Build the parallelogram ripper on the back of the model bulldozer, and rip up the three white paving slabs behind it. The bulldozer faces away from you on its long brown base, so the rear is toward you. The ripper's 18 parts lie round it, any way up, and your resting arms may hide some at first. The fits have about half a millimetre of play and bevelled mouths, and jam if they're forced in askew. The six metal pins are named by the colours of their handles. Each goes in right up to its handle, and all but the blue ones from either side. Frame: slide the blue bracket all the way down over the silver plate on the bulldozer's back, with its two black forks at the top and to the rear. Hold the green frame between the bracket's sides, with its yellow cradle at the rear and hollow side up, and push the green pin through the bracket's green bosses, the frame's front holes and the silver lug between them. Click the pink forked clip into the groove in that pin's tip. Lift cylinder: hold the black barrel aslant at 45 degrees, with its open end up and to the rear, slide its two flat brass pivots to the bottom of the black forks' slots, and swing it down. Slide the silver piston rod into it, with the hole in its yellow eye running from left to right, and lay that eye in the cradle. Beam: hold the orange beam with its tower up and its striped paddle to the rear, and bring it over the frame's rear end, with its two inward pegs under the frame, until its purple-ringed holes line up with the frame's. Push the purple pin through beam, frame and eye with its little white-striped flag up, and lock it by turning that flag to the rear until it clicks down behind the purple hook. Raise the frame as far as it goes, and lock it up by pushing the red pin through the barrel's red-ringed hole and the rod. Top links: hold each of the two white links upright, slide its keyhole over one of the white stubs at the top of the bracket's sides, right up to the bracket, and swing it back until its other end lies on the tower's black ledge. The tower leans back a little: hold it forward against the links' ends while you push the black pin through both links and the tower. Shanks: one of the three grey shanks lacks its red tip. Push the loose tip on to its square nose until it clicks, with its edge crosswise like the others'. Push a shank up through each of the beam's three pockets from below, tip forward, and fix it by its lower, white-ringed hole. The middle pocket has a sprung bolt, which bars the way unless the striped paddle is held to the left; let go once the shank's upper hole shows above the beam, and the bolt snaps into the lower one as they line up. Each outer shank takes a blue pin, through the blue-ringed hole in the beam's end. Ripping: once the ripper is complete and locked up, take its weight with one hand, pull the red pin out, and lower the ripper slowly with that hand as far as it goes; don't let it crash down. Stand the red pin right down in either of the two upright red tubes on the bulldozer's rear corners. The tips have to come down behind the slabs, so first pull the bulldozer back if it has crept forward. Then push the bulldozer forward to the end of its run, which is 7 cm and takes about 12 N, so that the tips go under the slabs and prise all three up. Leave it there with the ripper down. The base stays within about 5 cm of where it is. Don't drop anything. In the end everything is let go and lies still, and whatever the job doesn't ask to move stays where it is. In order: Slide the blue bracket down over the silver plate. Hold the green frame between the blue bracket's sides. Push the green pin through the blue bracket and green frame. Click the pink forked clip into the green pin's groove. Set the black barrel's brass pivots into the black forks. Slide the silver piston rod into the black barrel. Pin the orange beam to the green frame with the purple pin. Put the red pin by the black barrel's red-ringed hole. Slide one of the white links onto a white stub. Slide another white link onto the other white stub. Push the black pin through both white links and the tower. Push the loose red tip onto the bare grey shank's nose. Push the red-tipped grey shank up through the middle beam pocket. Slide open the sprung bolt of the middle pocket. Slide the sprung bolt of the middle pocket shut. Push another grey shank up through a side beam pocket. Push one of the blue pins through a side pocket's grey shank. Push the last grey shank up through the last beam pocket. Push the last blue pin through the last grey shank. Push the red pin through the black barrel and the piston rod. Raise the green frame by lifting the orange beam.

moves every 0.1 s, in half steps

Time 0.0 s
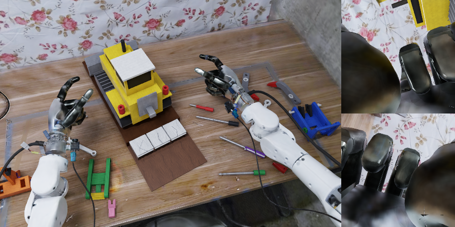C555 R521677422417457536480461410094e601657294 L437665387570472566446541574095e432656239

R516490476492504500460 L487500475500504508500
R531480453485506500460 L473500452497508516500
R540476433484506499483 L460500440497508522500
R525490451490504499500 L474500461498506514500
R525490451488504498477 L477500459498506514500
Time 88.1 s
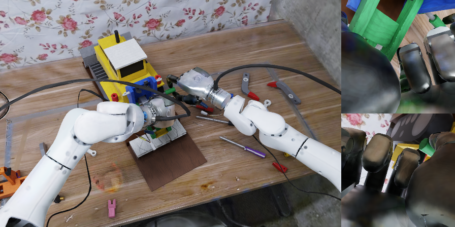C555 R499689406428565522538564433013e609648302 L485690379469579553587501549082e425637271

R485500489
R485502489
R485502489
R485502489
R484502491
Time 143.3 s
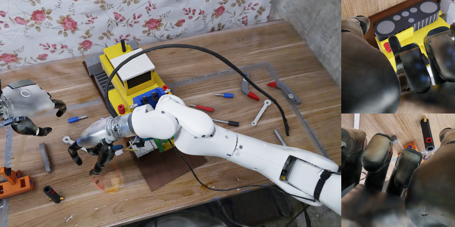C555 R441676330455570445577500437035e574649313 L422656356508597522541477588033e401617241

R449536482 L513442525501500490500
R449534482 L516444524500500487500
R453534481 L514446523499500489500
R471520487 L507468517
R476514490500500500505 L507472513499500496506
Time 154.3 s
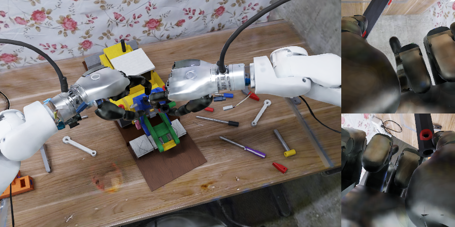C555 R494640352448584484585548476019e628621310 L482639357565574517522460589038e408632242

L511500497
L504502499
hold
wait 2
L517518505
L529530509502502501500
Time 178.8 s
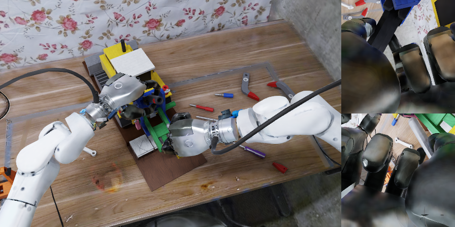C555 R501673351473589537593515534009e624638300 L488663377560572534514448584019e420644251

hold
L503502499513500506490
L505506497525500514490
L506506494531500516490
L505508491531500516490
L505508491529500513490
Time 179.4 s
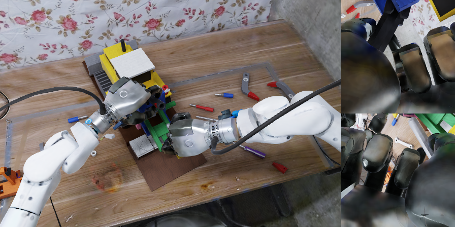C555 R501673351473589537593515534009e624638300 L488665377551570551522433570019e421645248

L504508493529500515490
L504510493529500515490
L504510495531502516490
L504512495531502516490
L504512495529500515490
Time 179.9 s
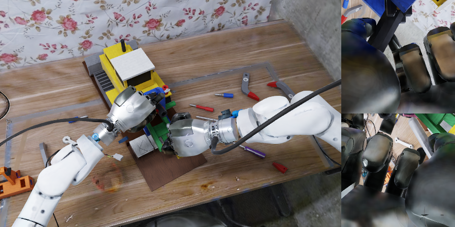C555 R501673351473589537593515534009e624638300 L489668376541560568534420550019e422647244

L503512497529500515490
L503512497529500515490
L503512499529500513490
L503514499529500513490
L503510499517500507490
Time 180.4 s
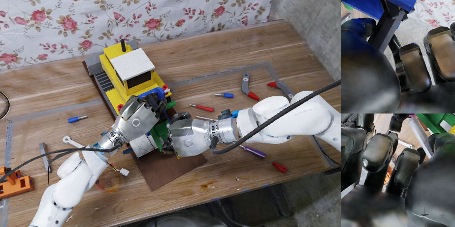C555 R501673351473589537593515534009e624638300 L489670376533546582545416529019e424650243

L503504499
L503502499
L503502499
L503502499
L503502499
L503502499
L503502499
R500496506502496501493 L503500499
R501494511503494499493
R505496516503496497493 L503498497
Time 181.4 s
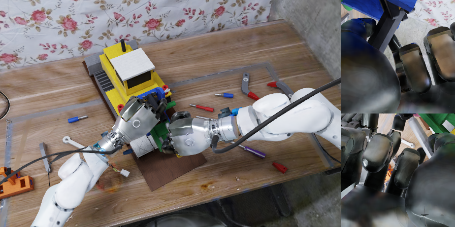C555 R501672351472588537592514536009e623637301 L489671376533545583545415528019e424650243

R504498514 L503498497
R504500508 L503498497
R503502503 L503498497
R503502503 L503498497
R503502503 L503498499
R503504503
hold
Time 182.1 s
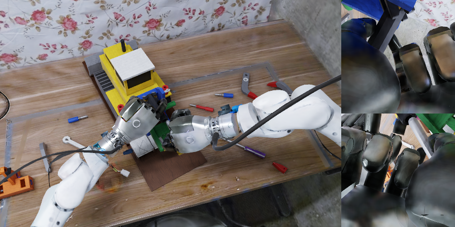C555 R501672353472588538592513537009e623637302 L489670376533546583545416529019e424650243

hold
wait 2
R498502499497492503493
R496502501494484506493
R498500506497490503493
R500498508
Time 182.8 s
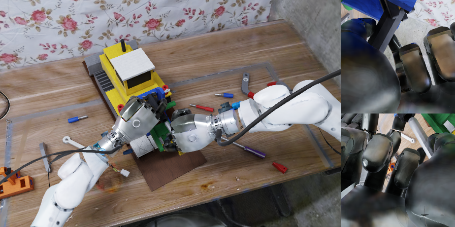C555 R501672353468589533589516543009e624635303 L489670376533546583545416529019e424650243

hold
hold
hold
R496500505
R493500510
R493498510
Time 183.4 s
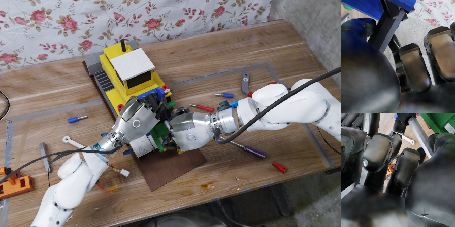C555 R500672354468589533589516543009e623635304 L489670376533546583545416529019e424650243

R491498510
R490498512
R493498510
R492498512
R492498512
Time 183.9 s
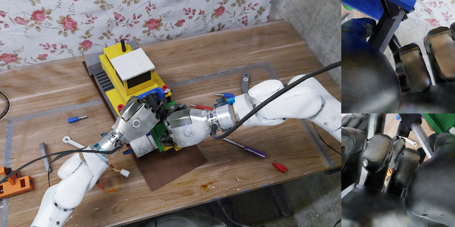C555 R498672356468589533589516543009e621636306 L489671376533546583545416528019e424650243

R493498510
R493498510
R492498512
R494498513
R495498511
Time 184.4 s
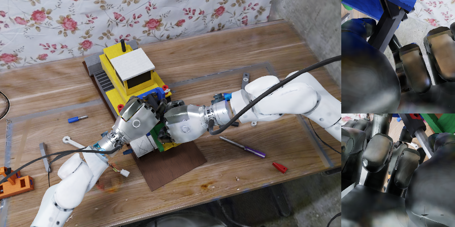C555 R497672359468589533589516543009e619636308 L489670376533546583545416528019e424650243

R495498511
R496500507
R497500503
hold
hold
L502498501500500500514
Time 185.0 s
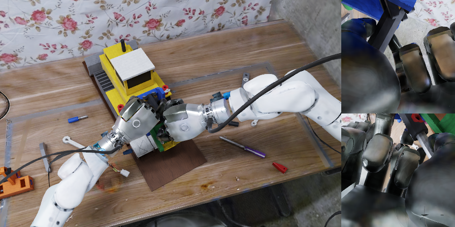C555 R496672360468589533589516543009e618636309 L489670376533546583545416528019e424650243

L502498501500500500510
L499498502500500500516
L490498505500498500508
L487498507500498500512
L487500507500498500509
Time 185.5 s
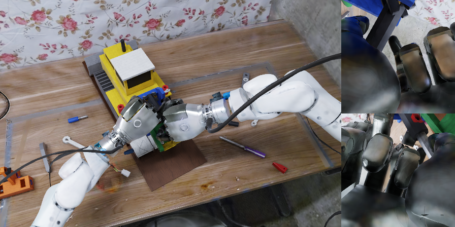C555 R496672360468589533589516543009e618636309 L490670375534545582545415528036e424650243

L490500505500498500505
L491500503
L492500504
L492500504
L493500502
L495500503
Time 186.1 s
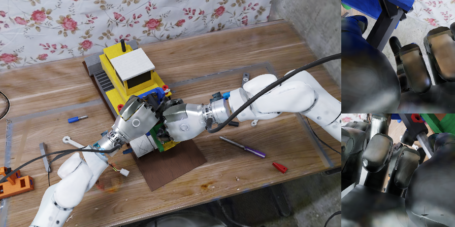C555 R496672360468589533589516543009e618636309 L489670376534545583545415528038e424650243

hold
hold
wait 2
L489486480
L481474459
L463464457491498501500
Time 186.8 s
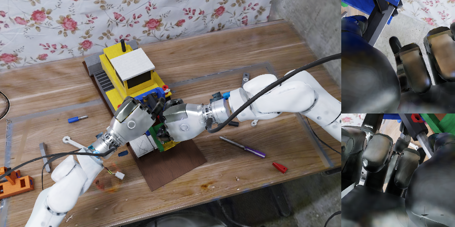C555 R496672360468589533589516543009e618636309 L485667372533546582544415530038e421647239

L452462466485496502500
L451458475487496502500
L446472477489496503500
L438488477487498500500
L429494478487496500500
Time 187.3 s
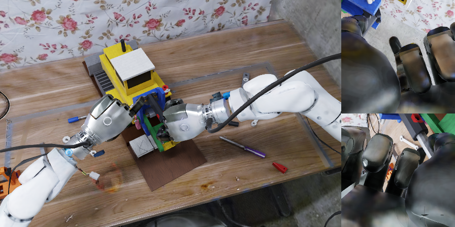C555 R496672360468589533589516543009e618636309 L471659366531555577543419541038e411638231

L427496478489496501500
L428500476489496501500
L426504475490496499500
L425506477490496499500
L425508477490496499500
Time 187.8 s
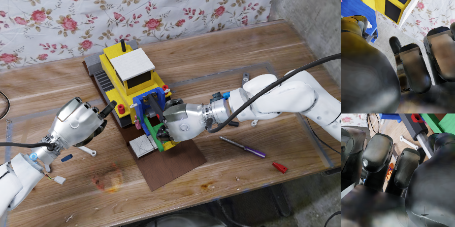C555 R496672360468589533589516543009e618636309 L454658361529561574540423549038e405628225

L425506479490496499500
L454506486494498500500
L454504486494498500500
L443504480493498496500
L423504478490496497500e495486488
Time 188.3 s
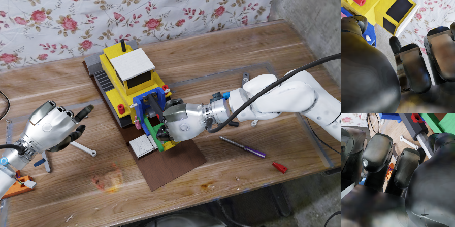C555 R496672360468589533589516543009e618636309 L439659357529565570538425554038e403622223

L452506485494496498500e503502490
L454504488497496497500
L443510480493498496500
L425512479490496497500
L428522482493494496500e503510503
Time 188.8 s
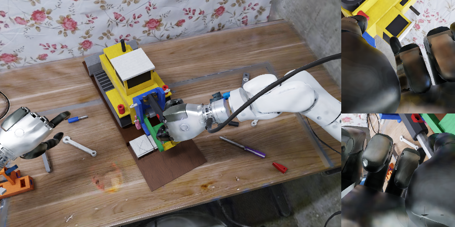C555 R496672360468589533589516543009e618636309 L425660352529568567534427559038e402620222

L434536484494494494500e510526509
L440544484493494489500
L464524493495496494500
L488508498
hold
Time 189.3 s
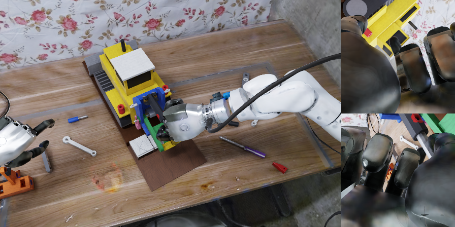C555 R496672360468589533589516543009e618636308 L415666350529569566529428563038e403623223

hold
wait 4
R497516501512500510493
R495530503524500518493
R499544497528500519493
R499544496530500518493 Le508516502
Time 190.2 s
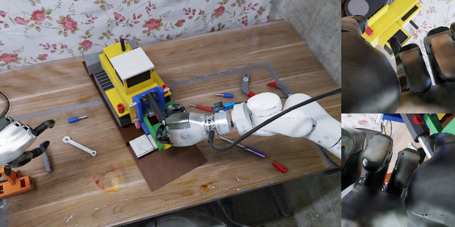C555 R495676362458577549587518546009e623639300 L416666350529570566530428563038e403623223

R496544499530500518493 Le508518502
R496542499526500518493
R499530497513500512493 L497502501
R496526499512502510493
R494522505516500509493
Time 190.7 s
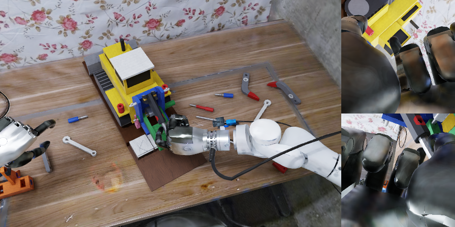C555 R494681364450559563585518550009e625644290 L416666350530569566529428563038e404625223

R496528501514500509493
R498520499509500505493
R496518499508500507493
R496518501510500507493
R495522503510500507493 Le506512502
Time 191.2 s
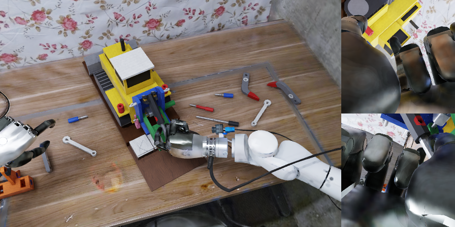C555 R492684366447548570584518551009e622648287 L416666350529569566530428563038e404625223

R495520503510498507493 Le506512502
R498514499505500504493
R501510496
R499506496
R499506496
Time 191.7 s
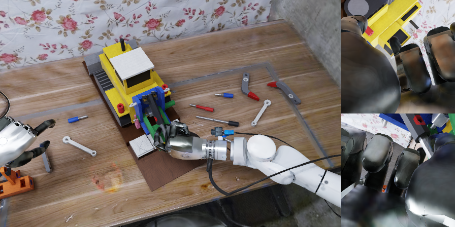C555 R492686367446544571583518552009e621650286 L416666350529569566529428563038e405627223

R499506496
R499506496
R501506496
R501504496
R501504498
R501504498
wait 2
R497506501504498499493
R494510505509496499493
